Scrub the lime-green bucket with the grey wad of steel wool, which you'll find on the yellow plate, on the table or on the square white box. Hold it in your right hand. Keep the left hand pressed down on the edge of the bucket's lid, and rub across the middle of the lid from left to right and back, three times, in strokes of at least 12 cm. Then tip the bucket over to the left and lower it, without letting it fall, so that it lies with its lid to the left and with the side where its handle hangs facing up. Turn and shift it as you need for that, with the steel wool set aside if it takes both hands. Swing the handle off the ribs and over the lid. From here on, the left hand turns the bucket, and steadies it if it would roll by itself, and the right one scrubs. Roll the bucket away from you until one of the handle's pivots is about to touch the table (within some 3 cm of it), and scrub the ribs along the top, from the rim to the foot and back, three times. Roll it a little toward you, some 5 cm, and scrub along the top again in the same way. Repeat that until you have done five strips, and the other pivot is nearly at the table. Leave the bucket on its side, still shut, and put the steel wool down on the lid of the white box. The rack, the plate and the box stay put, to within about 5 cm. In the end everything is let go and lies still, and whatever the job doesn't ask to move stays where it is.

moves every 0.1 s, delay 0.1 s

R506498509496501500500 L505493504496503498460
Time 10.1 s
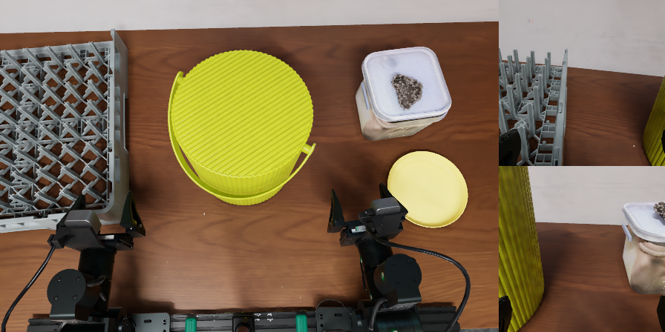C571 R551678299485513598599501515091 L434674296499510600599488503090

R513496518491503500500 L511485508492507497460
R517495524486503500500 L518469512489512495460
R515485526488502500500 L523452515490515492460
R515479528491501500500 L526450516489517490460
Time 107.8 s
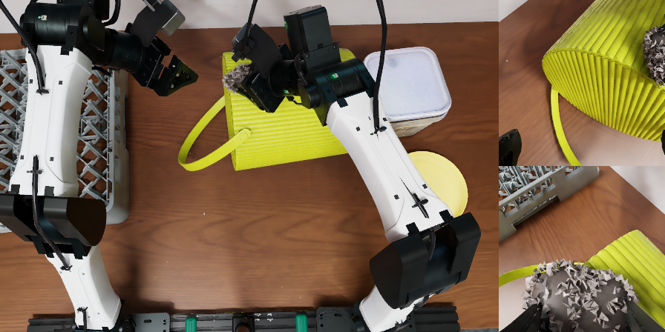C571 R495656345435565539554504584044 L470652351563573527560476424090

R545518507496509498500
R540517504496508498500
R540517500496507497500
R541517499496506498500
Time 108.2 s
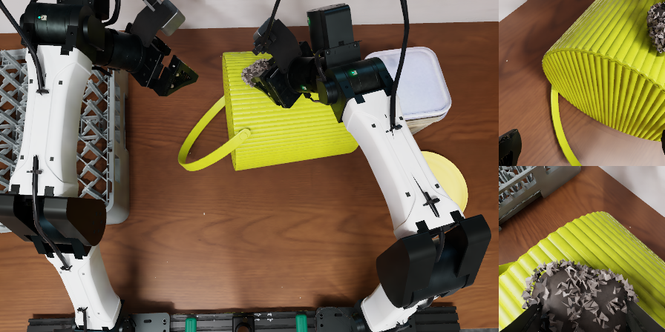C571 R506657349438566543561505579044 L470652351563573527560476424090

R548518499496507498500
R539517497496505498500
R537516496496504498500
R539516495496504498500
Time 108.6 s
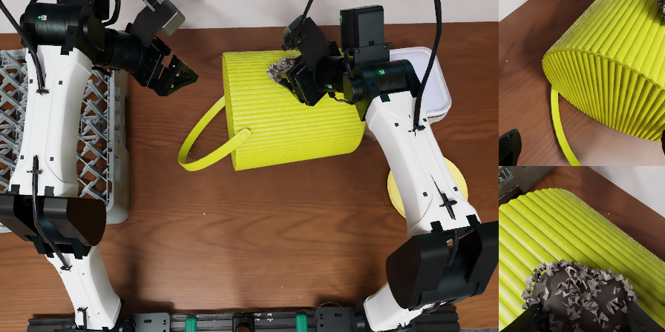C571 R518658351442566548567506574044 L470652351563573527560476424090

R547517495496506498500
R538516494496504498500
R536516494496504499500
R538516494496504499500
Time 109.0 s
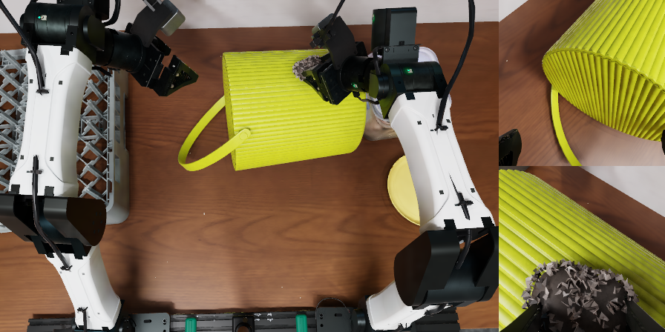C571 R531660353446567551572506569044 L470652351563573527560476424090

R545516495496505499500
R535515494496504499500
R533515494496503500500
R536516495496504500500
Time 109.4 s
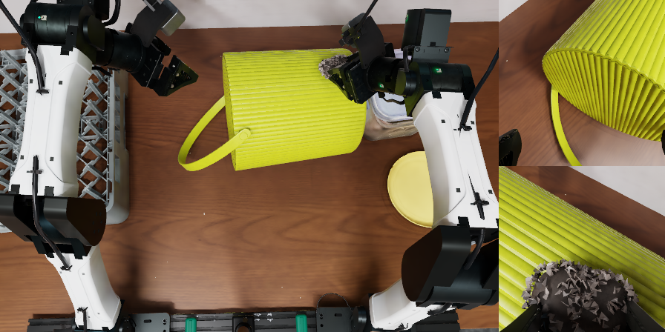C571 R543660354450567554577506563044 L470652351563573527560476424090

R543517497495505500500
R534517497495503500500
R503514497497498500500
R476509496498493500500
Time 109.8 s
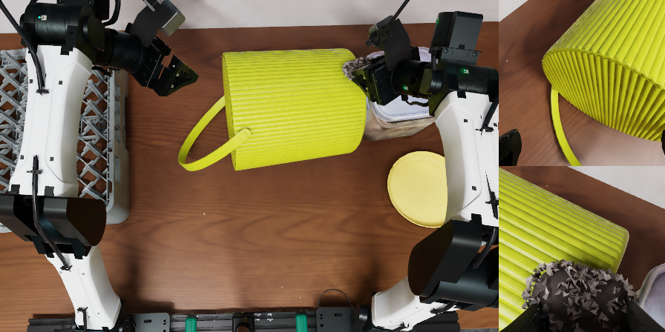C571 R554662354454569556581507558044 L470652351563573527560476424090

R461507494499491500500
R466508493498493500500
R466508491497494500500
R467508490497495500500
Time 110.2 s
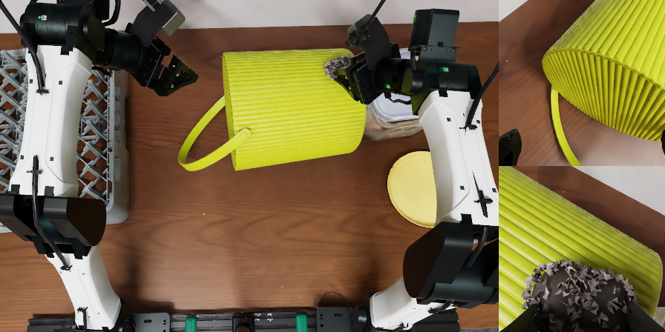C571 R542661354449567553575506565044 L470652351563573527560476424090

R461508489497494500500
R471509490496496500500
R472509490496497499500
R469509491497497499500
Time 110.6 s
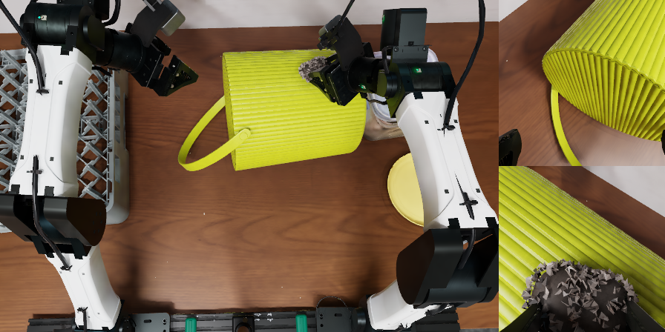C571 R530660352444567550570506571044 L470652351563573527560476424090

R461508490497495498500
R471509491496496499500
R473510492496497498500
R469509494497496498500
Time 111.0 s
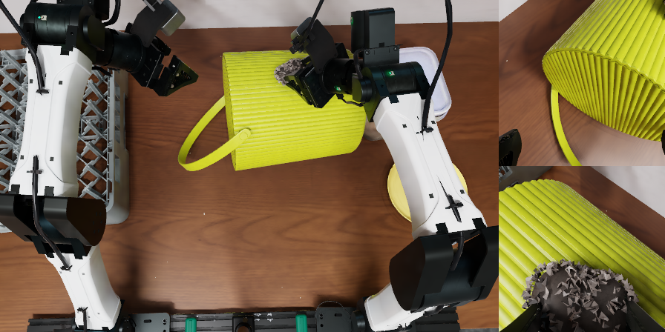C571 R519658350441566547565505576044 L470652351563573527560476424090

R462509494497495498500
R471510497497496498500
R478509500497498498500
R483509502497499498500
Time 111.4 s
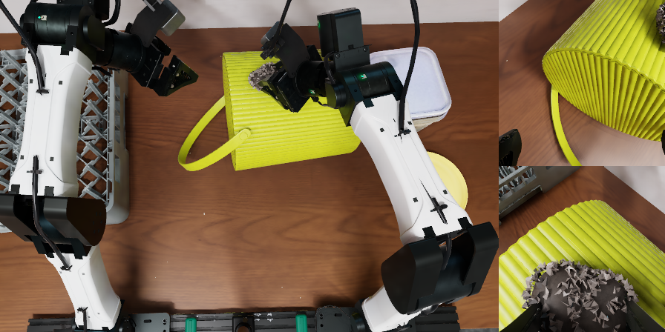C571 R506657347438566542560505580044 L470652351563573527560476424090

R483508501497499498500
R485509501497499498500
R489511501496500498500
R492512501496500497500
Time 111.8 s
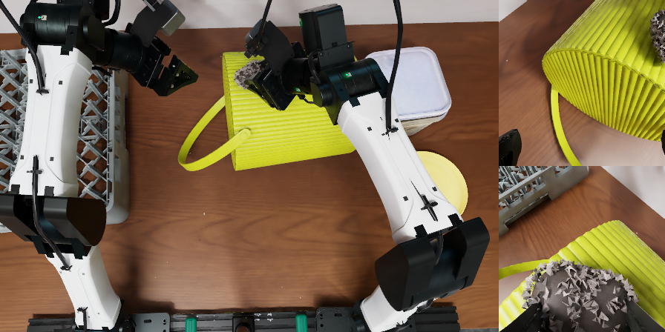C571 R500655347436565541557504582044 L470652351563573527560476424090

R494513501496500497500
R494513501497500497500
R494513501496500497500
R494513501496500498500
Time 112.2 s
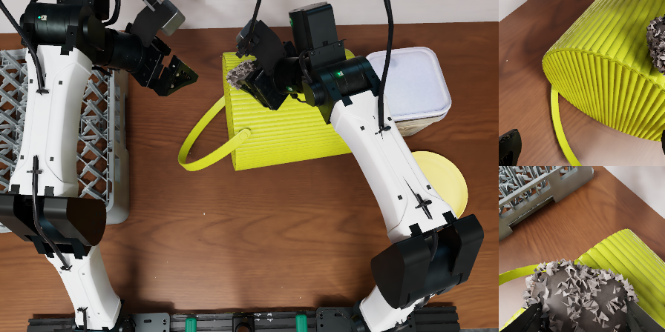C571 R497655346436565540556504583044 L470652351563573527560476424090

R496513501496500498500
R499513501496501498500
R501513502497501498500
R501514502497501497500
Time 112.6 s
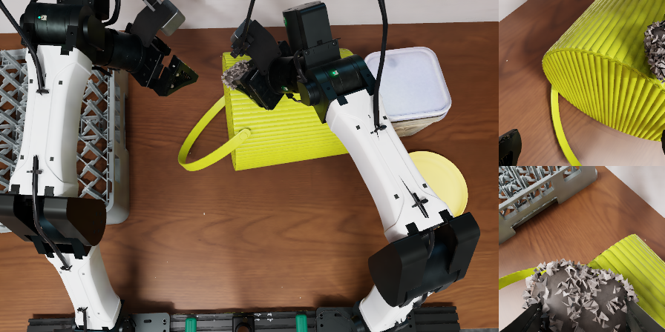C571 R496654346435565540555504583044 L470652351563573527560476424090

R502514502497501497500
R502514502497501497500
R502512501497501498500
R501508501
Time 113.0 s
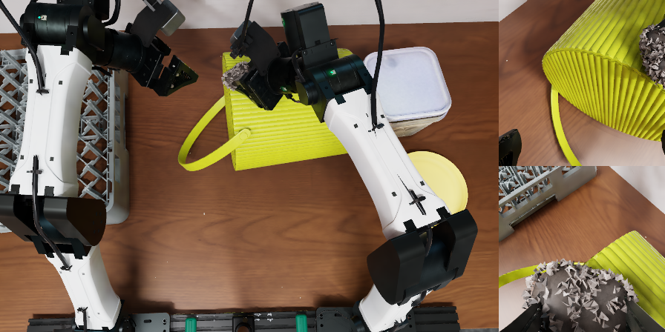C571 R496656346436567539556504583044 L470652351563573527560476424090

R501506500
R501506500
R501506500
R501506500
R501505500
R501505500
R501505500
R501504500
R501504500
R501504500
R501504500
R501503499
R501503499
R501503499
R501503500
R501503500
R500503500
R500503500
R501503500
R501502499
R513505500499502500500
R525508501499504500500
R534510500498505500500
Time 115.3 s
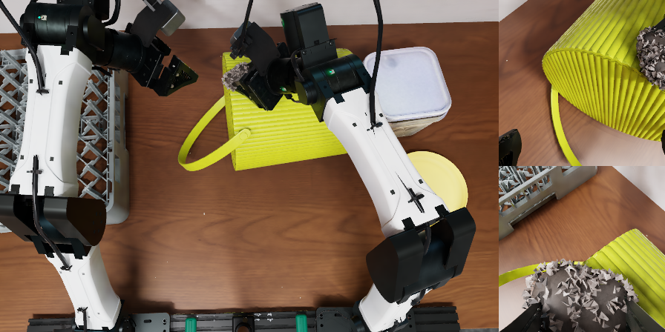C571 R496657347436566539555505583044 L470652351563573527560476424090

R543512502498508498500
R548513503498508497500
R550514503499508497500
R553514504499508497500
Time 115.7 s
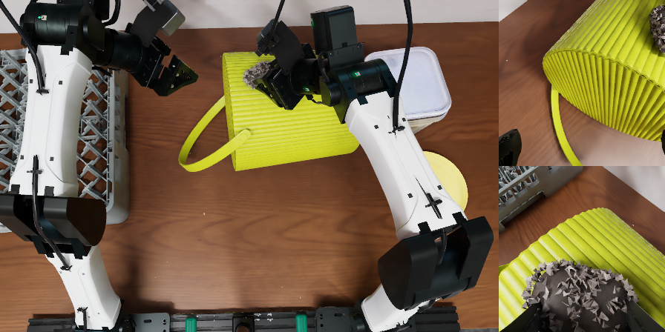C571 R509658348437565543562508578044 L470652351563573527560476424090

R540513502499506496500
R539513502499506496500
R543513501499506496500
R552513501498508496500
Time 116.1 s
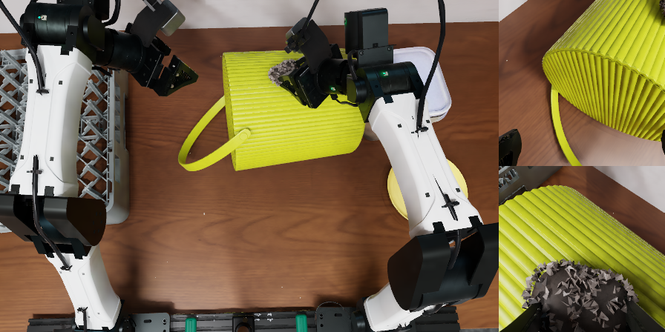C571 R520659350440565546567509574044 L470652351563573527560476424090

R542513500498507496500
R540513499498506496500
R542513499498506496500
R551512500498508496500
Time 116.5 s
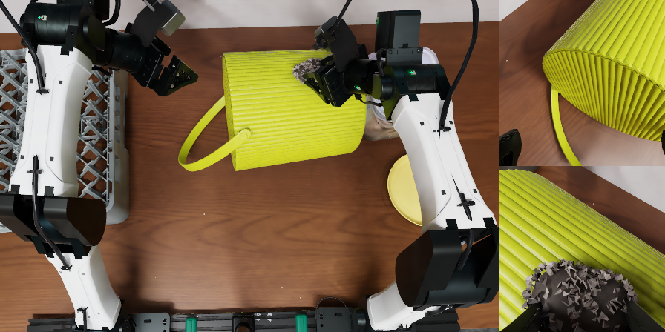C571 R532660352443565550572510569044 L470652351563573527560476424090

R540512499498506495500
R539512500498506496500
R540512501499505496500
R550513503499507497500
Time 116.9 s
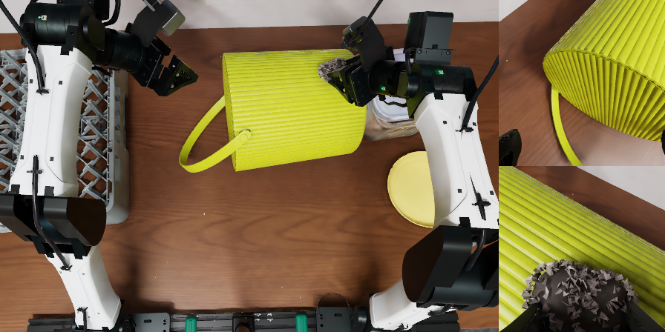C571 R544661353447566553577510564044 L470652351563573527560476424090

R540512502498506496500
R509509499499501496500
R483507497499496495500
R469504496500494495500
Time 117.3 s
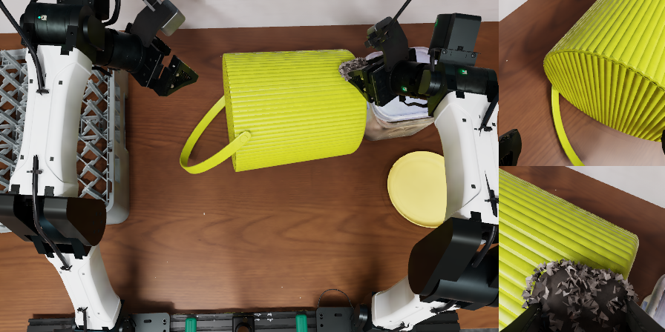C571 R551662354450567555579510560044 L470652351563573527560476424090

R468503495500494497500
R459502492499492499500
R454503490498491500500
R447503489498490501500
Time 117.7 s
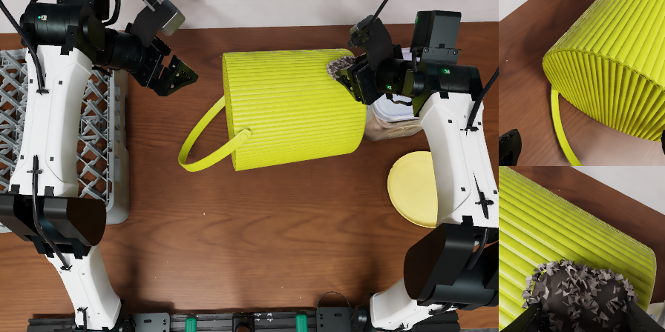C571 R543661354451568554577504564044 L470652351563573527560476424090

R455504490498492502500
R456504490498492502500
R454504489497492502500
R447503487497491502500
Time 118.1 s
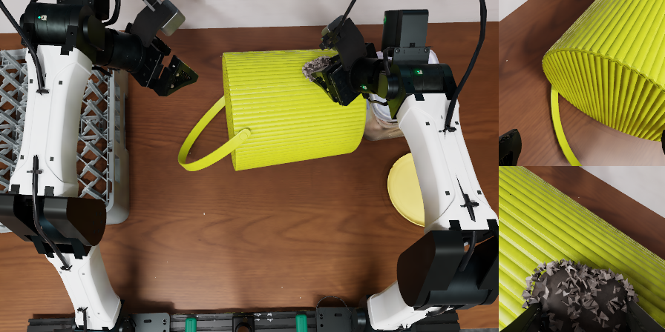C571 R531660353447567552572503569044 L470652351563573527560476424090

R455504489497492502500
R456505489497492502500
R453504490497492501500
R446503490498490501500
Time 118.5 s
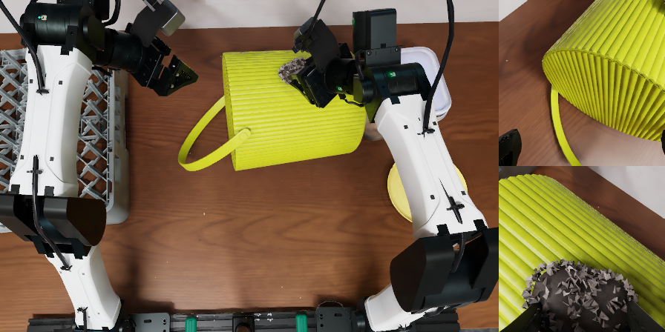C571 R519658350444567549567502574044 L470652351563573527560476424090

R455505492497492501500
R458505492497492501500
R455505492497492501500
R448504491498490501500
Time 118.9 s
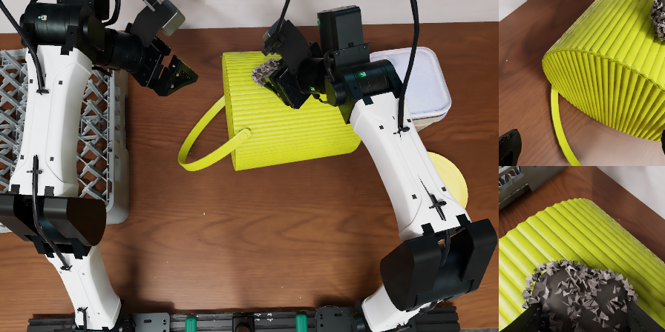C571 R506657349441567545562502579044 L470652351563573527560476424090

R458505491497492501500
R485498493497497501500 L515503501
R510490496496501501500 L529506502
R523481497497503502500 L539509502
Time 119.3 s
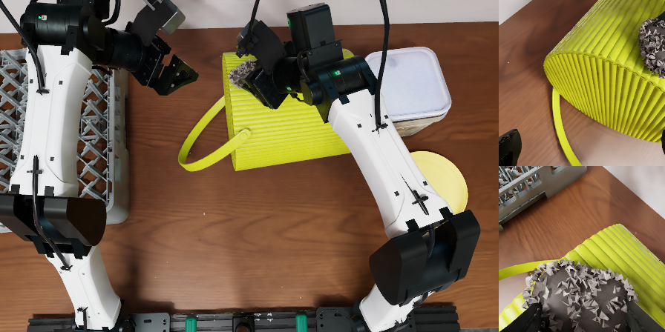C571 R499657347439568540558504581044 L472652352563572529560478423090

R533481502499505502500 L544512499496499501500
R542480507502506502500 L541512501495497501500
R545480507504506502500 L539513504495496502500
R530478504506503502500 L526510506497495502500
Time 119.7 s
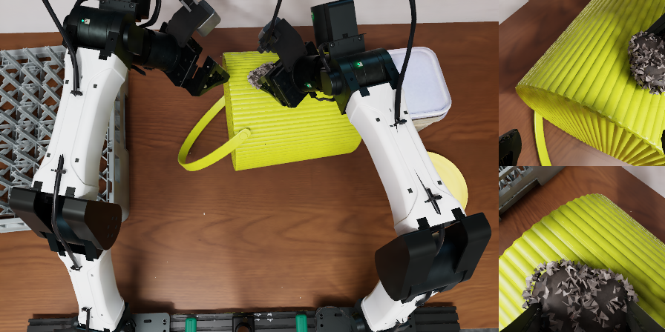C571 R512658348443572540565510576044 L487655352565572524557475422090

R529478499507503501500 L526507507499495501500
R532478495507503501500 L530506507500495501500
R541478494507504501500 L536511506499496502500
R532477495507502501500 L529511504498497502500
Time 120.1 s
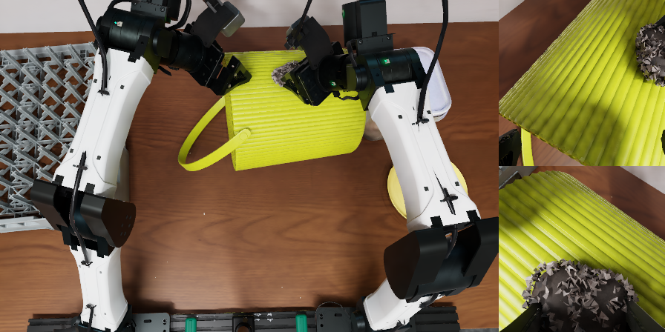C571 R523659349446573543570511570044 L497657353565572525558475422090

R520476493508500502500 L515515504499496502500
R511474492509498502500 L503520505500495501500
R507474490509498502500 L499527502498496502500
R503474491509498501500 L495523494496496503500
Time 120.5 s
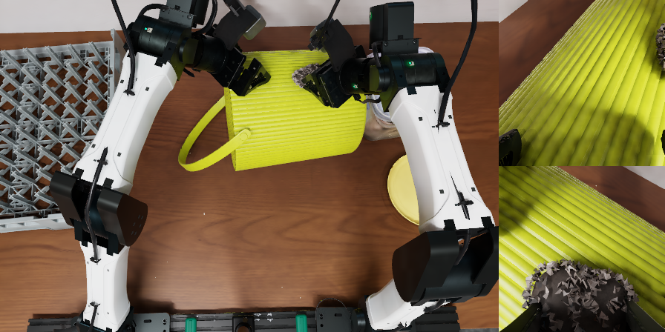C571 R530660348447573544573512568044 L503661356566570528557478421090

R500473491509497501500 L495519485498496504500
R499473492509497501500 L496517479500496505500
R500473491509497501500 L496515468505496506500
R500473491509497501500 L498514459510496507500
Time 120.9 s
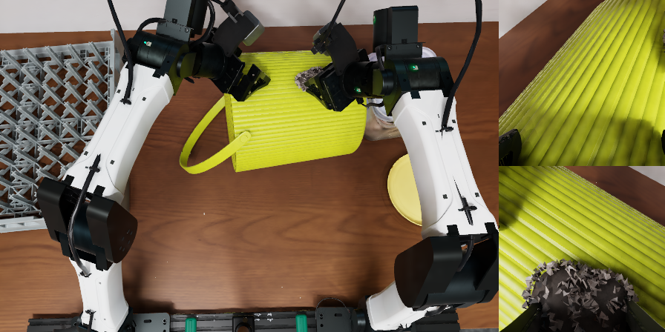C571 R530660346447573543572512568044 L503661353567566534557484419090

R500473491509498502500 L498516454512495508500
R500474491509498502500 L498518454513495508500
R499475493509498501500 L496519468506495507500
R499476495509498501500 L495520475504495507500
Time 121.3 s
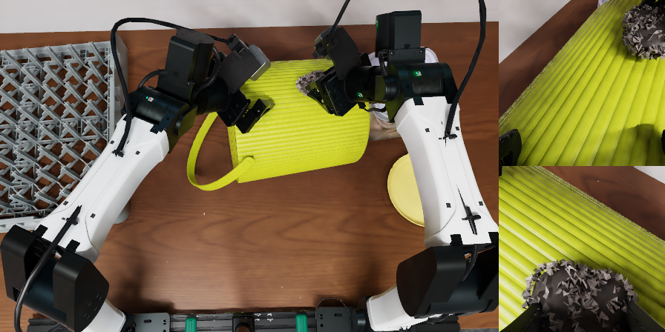C571 R530660344447573543572512568044 L505660340565560547557501418090

R499474494509498501500 L494521482504494506500
R500474493509498501500 L493515485502494506500
R500474493510498501500 L492511489499495506500
R500474493510498501500 L492505493497496506500
